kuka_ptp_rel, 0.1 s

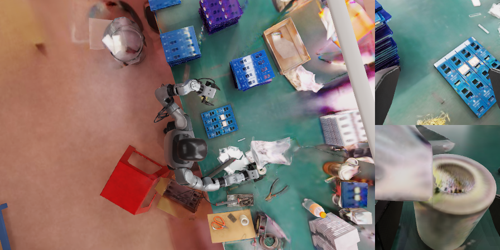R joints -56 -23 35 51 42 -6 8, 457 -110 27, 90 33 -30, 34 -94 0, 74. L joints 60 58 110 -32 -83 63 -47, 152 283 238, 75 -28 -59, -35 -94 1, 82. Camera 84 116 2019, -4 1 -100, 100 5 -4

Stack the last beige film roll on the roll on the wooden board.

R: PTP_REL {A1 0.25, A2 -0.16, A3 0.04, A4 -0.48, A5 -0.01, A6 0.07, A7 -0.17}
R: GRIP(70.1)
